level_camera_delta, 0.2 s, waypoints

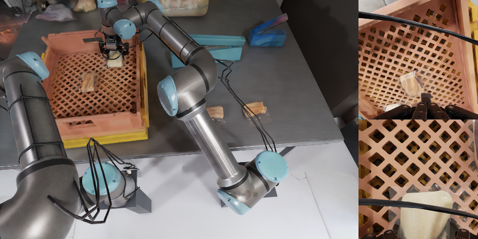R -350 782 801, -17 98 -1, -98 -17 -7, 70. L -546 595 508, 12 87 48, -97 0 24, 0. Camera 942, -2 88 48, 100 2 0

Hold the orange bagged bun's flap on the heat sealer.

R500505500500500500518 L500500500500500500501
